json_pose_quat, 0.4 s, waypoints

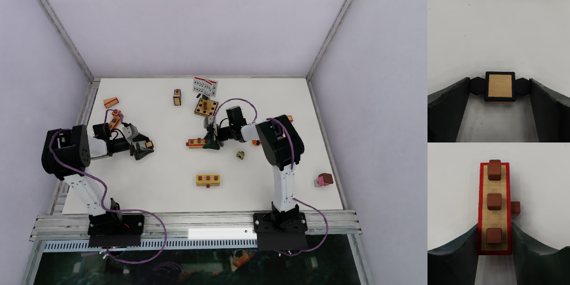R 344 -21 20, -3 92 -38, 100 3 -1, 31. L 341 226 18, 40 -88 -26, -91 -42 0, 63. Camera -154 -36 928, 48 -3 -88, -2 -100 2
{"right": {"position": [0.344, -0.021, 0.020], "rotation": [0.400, -0.581, -0.595, -0.385], "gripper": 0.031}, "left": {"position": [0.341, 0.226, 0.018], "rotation": [0.329, 0.670, -0.429, 0.509], "gripper": 0.063}}

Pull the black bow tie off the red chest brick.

{"right": {"position": [0.343, -0.021, 0.020], "rotation": [0.402, -0.581, -0.595, -0.383], "gripper": 0.000}, "left": {"gripper": 0.028}}
